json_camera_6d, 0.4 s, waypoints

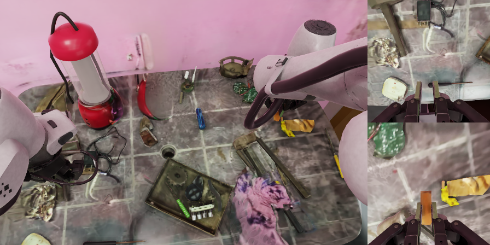R 302 -35 911, 1 51 86, 99 9 -6, 19. L -284 140 676, 0 50 87, 100 -6 4, 22. Camera 850, 0 -51 -86
{"right": {"position": [0.302, -0.035, 0.911], "rotation": [0.110, -0.854, 0.508, 0.994, 0.091, -0.061], "gripper": 0.019}, "left": {"position": [-0.284, 0.140, 0.676], "rotation": [-0.074, -0.864, 0.499, 0.997, -0.062, 0.039], "gripper": 0.022}}

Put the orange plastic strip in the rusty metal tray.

{"right": {"position": [0.154, 0.054, 0.846], "rotation": [0.004, -0.860, 0.510, 1.000, 0.005, 0.000], "gripper": 0.000}, "left": {"position": [-0.284, 0.140, 0.676], "rotation": [-0.073, -0.863, 0.499, 0.997, -0.062, 0.039], "gripper": 0.021}}
